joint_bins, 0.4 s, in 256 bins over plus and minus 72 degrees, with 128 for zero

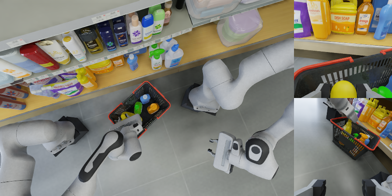R joints 44 -46 94 -154 12 120 139, -297 -390 165, 47 57 -67, 88 -36 31, 45. L joints 54 -73 -116 -137 -28 129 -60, -9 62 68, 81 13 -57, 18 -98 3, 30. Camera -106 -70 1062, 18 -5 -98, -25 -97 0

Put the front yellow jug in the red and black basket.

128 128 128 128 128 128 128 147 129 127 127 128 127 129 128 151
